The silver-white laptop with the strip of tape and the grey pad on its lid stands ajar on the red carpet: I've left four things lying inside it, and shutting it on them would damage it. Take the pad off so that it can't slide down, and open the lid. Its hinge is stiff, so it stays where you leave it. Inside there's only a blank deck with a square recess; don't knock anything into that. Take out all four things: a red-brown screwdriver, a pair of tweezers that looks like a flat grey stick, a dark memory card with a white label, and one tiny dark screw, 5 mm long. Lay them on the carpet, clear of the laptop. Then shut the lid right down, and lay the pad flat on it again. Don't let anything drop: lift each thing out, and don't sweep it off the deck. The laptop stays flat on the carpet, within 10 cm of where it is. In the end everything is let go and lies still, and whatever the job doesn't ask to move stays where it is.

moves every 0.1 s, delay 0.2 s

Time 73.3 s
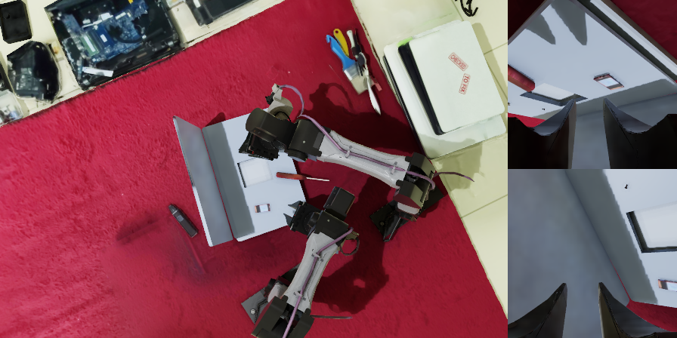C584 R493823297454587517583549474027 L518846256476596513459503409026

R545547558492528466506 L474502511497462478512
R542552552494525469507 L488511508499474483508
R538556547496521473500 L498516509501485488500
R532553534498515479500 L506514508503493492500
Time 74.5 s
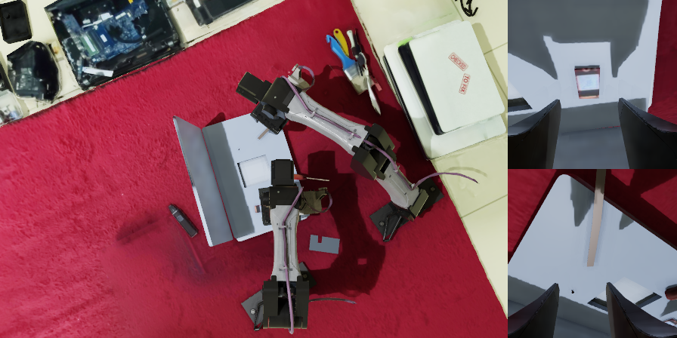C584 R505845316499600508578506437040 L504853258497600497510497401050

R528525512500504487500 L503498503502497497500
R528525512500504487500 L503497503502497497500
R528525512500503487500 L503497503502497497500
R528525512500503487500 L503497503502497497500
R524523511500503489500 L503498503502497497500
R522521508500502490500 L503497503502497497500
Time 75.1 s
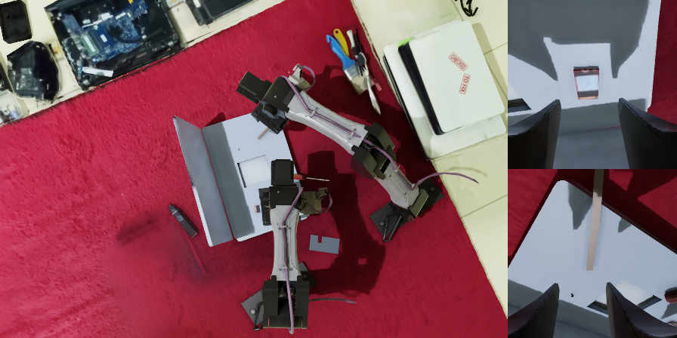C584 R506845317501600509577505436040 L504853258498600497510497401050

R521520507499502490500 L502497503502497498500
R521519507500502490500 L501497503502497498500
R520518507500502491500 L501497503502497498500
R519518507500502491500 L501497503502497498500
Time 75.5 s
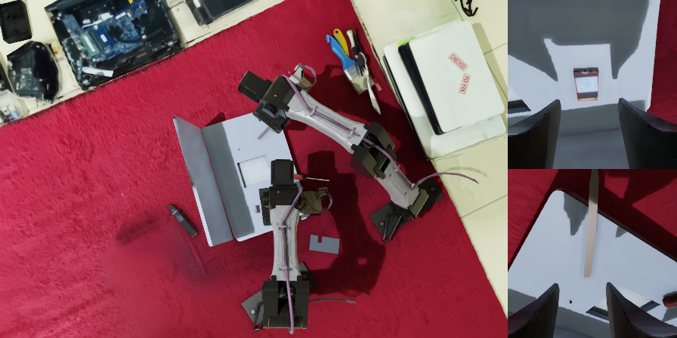C584 R507846318502600509577504436040 L504853258498600497511497401050

R519518507500502491500 L502497503502498498500
R519517507500502491500 L502497503502498498500
R519517507500502491500 L502497503
R519517507500502491500 L501497503
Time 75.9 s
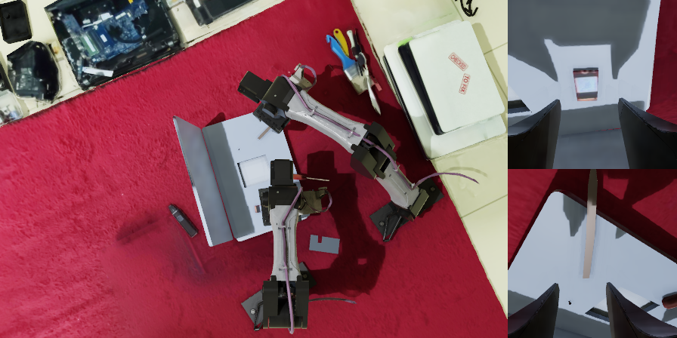C584 R507847318503600509577504436040 L505853258499600497512497401050

R519517507500502491500 L501497503
R519517507500502491500 L501497503
R516515507500502492500 L500497503
R511511504500501494500 L500497503
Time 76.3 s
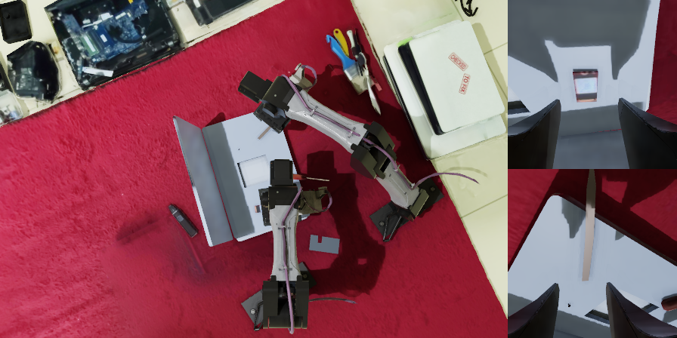C584 R508848318504600509577503436040 L505853258500600497512497401050

R506506501500500497500 L500497503
R503502500 L501497503
R503501500 L501497503
R502500500 L500497503
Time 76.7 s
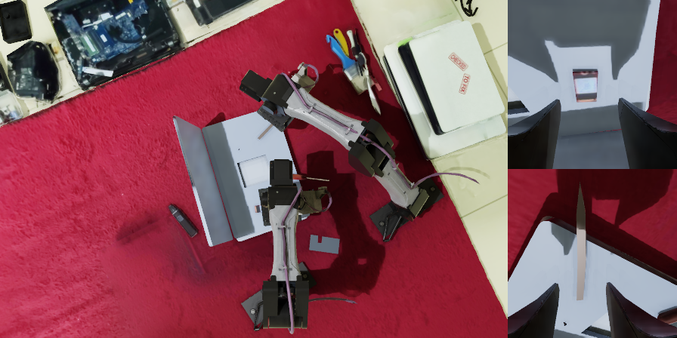C584 R511851320509599509576499435040 L505853258500600497513497401050

R502500500 L500497503
L500497503
L501497503
L501497503
L500497503
L500497503
L500497503
L500497503
L500497503
R501507503500501500500 L502504503
R501514506500503500500 L503511503501501500500
R501517506 L503515499
R499517505 L503519492497502500500
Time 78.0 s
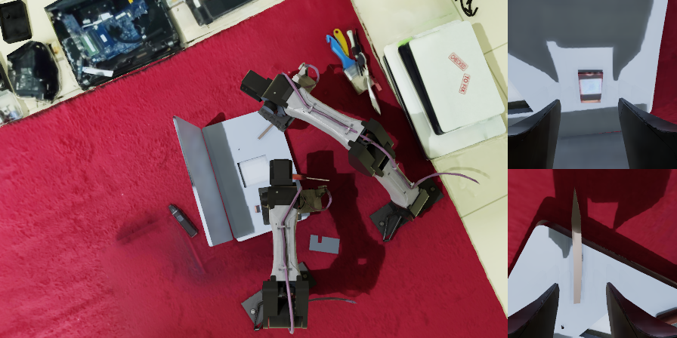C584 R512852320511599508575497434040 L505853260500600500513500401050

R498516502 L503520490495501500500
R498514501 L502519491495501500500
R498510501 L502515491495501500500
R497506501 L502511491496501500500
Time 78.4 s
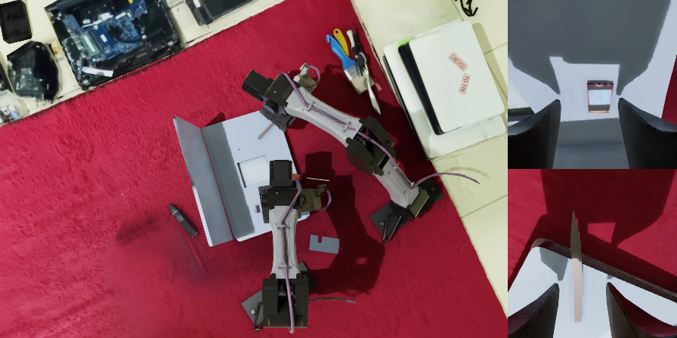C584 R513857321511599508575497433040 L505856261500600502513502401050

R497503502 L503509491496501500500
R496503502 L503508492496501500500
R496503502 L502507492496501500500
R496503502 L502508492496501500500
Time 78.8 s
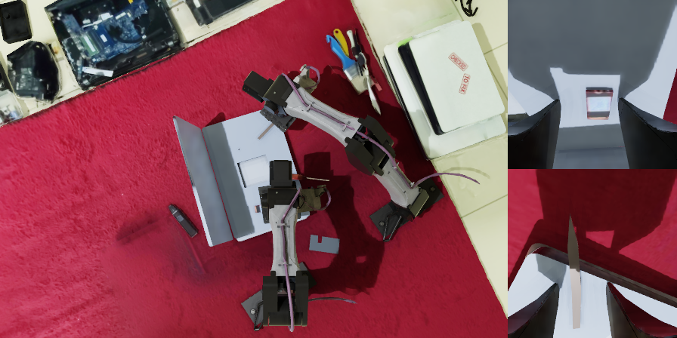C584 R513858321512599508575496433040 L505858261500600502513502401050

R496503502 L502507492496501500500
R496503502 L502507492496501500500
R497503502 L502507492496501500500
R498502501 L503507493496501500500
R499502501 L503507493496501500500
R499502500 L502507493496501500500
R499502500 L502506493497501500500
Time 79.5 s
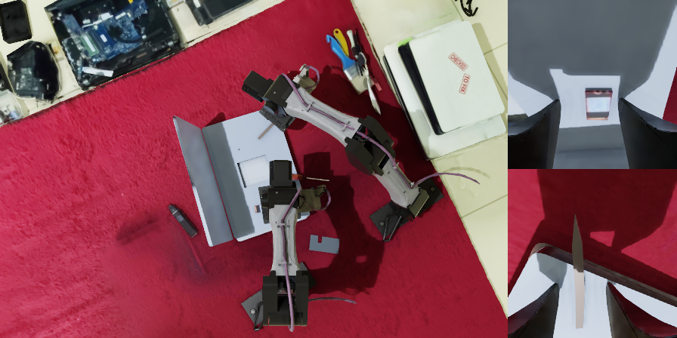C584 R513858321511599508574498433040 L505858261500600501513501401050

R499502500 L502506493497501500500
R499502500 L502506493497501500500
R499502500 L502506493497501500500
R499502500 L502506493497501500500
R499502500 L502506493497501500500
R499502500 L502506493497501500500
R499502500 L502506493497501500500
R499502500 L502506493497501500500
R499502500 L501506493497500500500
R499502500 L501506493497500499500
R499502500500501500460 L502506490497500499500
R499502500500500500460 L503506486497500499500
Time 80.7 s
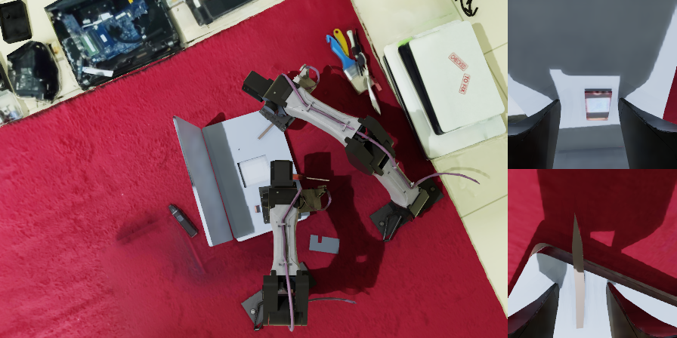C584 R513858321511599508574498433040 L505858261500600501513501401050

R502502498499500499482 L502506487497500499460
R502502499499500499493 L502506488496500499460
R502502499499500499493 L502506494498501499467
R502502499499500499493 L502506497498501499481
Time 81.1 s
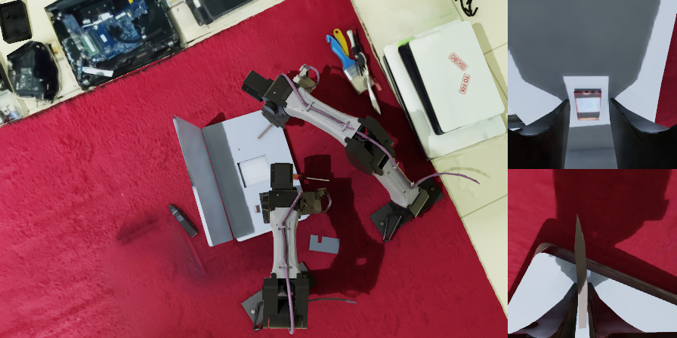C584 R512858321510599509574499432008 L505858258500600500513500401027

R502502499 L502506497498501499481
R502502499 L502505497498501499481
R501502499 L502505497
R501502499 L502506497
R501488499 L502506497
R500474499 L502506497
R502456503500495500493 L502490499
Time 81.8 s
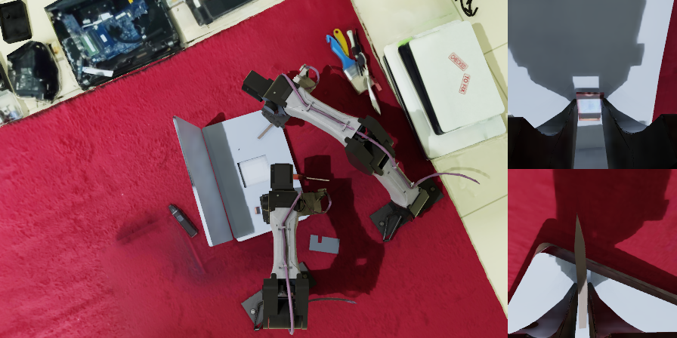C584 R512858321510599508574498432008 L505858258500600499513500401020

R499440509503491504493 L502475500
R510450520504475507493 L505458500500496500490
R523469527503459506493 L509445507506491500490
R537481530502447504493 L523458486508475501490
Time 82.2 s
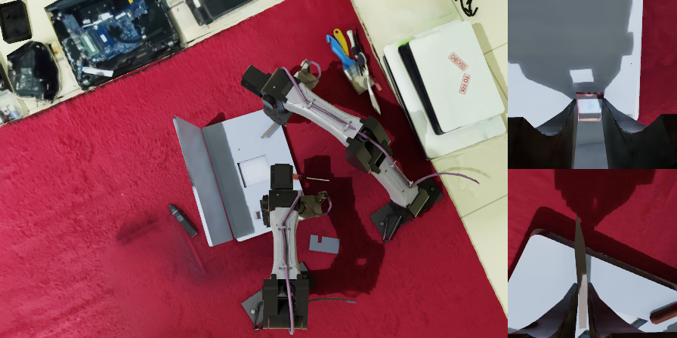C584 R514849321514599506576493435008 L505856254500600493513493401020

R543480528502440504493 L535476465508460502490
R540484524503439505493 L542497448505450501490
R536490520502439505493 L541512438502444501490
R524506509502454504493 L528529455501454500490
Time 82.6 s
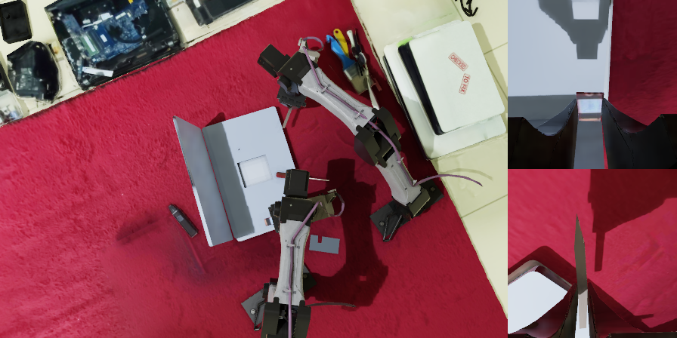C584 R525852333509599509596494472008 L513845248500600498533498405020

R513518502501468504493 L517541475502466500490
R504516496501480504493 L507541488500479501490
R499508496501488504493 L503535491499488501490
R497501498502492504493 L500524496499493501490
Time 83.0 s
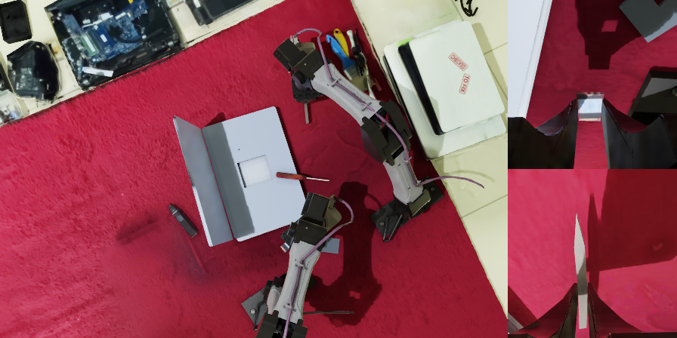C584 R534862337503599510599496511008 L522856234501600500566499425020

R496499498502495504493 L499517497499497501490
R497499498501496504493 L500509499
R497499498501497503493 L500504500
R497499498500497503493 L500500501
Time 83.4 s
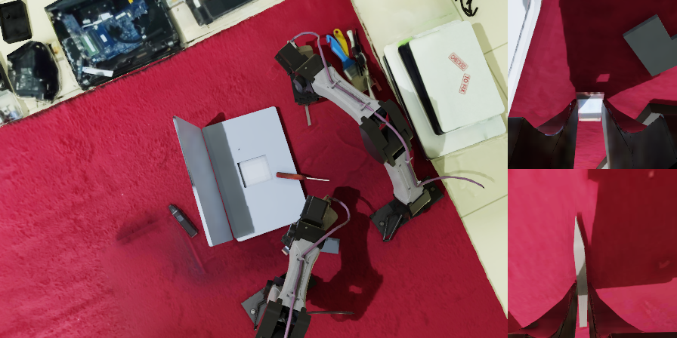C584 R534865337501599511598497517008 L522865233500600499571499430020

R497499498500498502493
R497499498500498502493
R497499498500498502493
R497499498501498502493
R497499498501498502493
R497499498
R497499498
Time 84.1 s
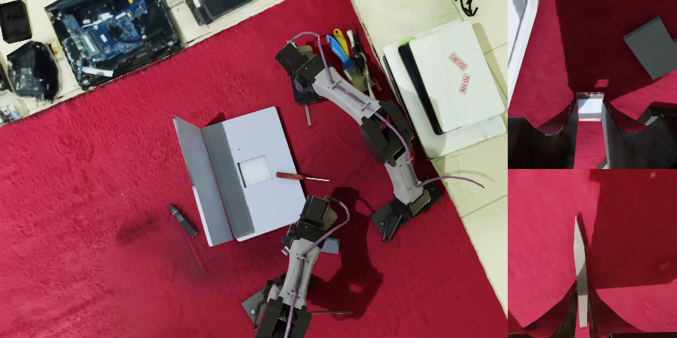C584 R534865337500599512598497518008 L522865232500600498572499430020

R497499498
R497499498
R497499498
R497499498500498502514 L499499501501500501514
R497499498500498502508 L500499501501500501508
R497499498500498502505 L499499501501500501506
R498499496 L499500502
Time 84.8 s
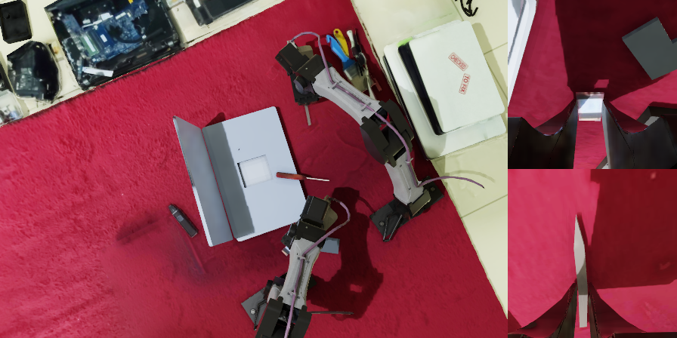C584 R534865337500599512598498518013 L523865232500600498572499430025

R499499497 L499499502
R499499497
R499499497
R499499497500499501518 L499500501500499500518
R499499497500499501518 L499500501500499500518
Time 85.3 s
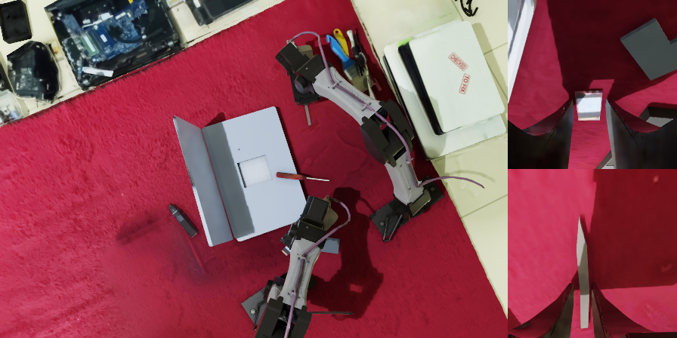C584 R534865337499599512598499519015 L523865232500600498572499430028

R499499496500499500511 L499499501500500500510
R500499495
R500499496
R500499496 L499499502
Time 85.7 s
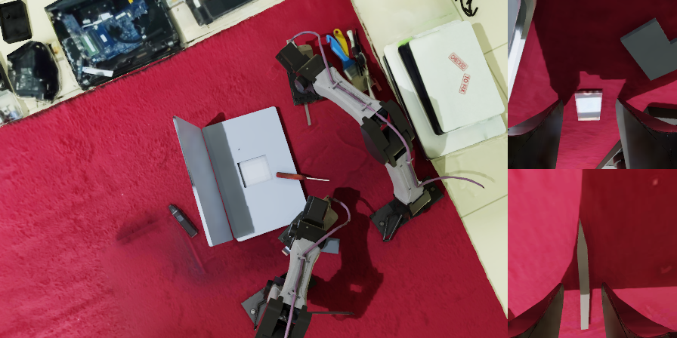C584 R534865338499599513598499519032 L523865232500600498572499430045

R500484496 L499484502
R500469496 L499469502
R500449494500497501500 L501449506503500499500
R493431499504495505500 L503438512506500498500
R494436490507488509500 L494441521509488498500
R498443479509481511500 L484448527509476498500
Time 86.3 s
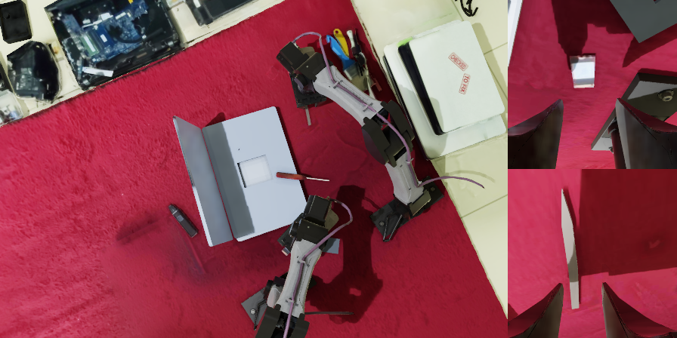C584 R537860334504600506598495519033 L522855230498600494572497430045

R503455464509476511500 L470468534509461499500
R505468456507472510500 L463484538509452499500
R508478453506471508500 L458495542507447499500
R509480454505470508500 L456496546507445499500
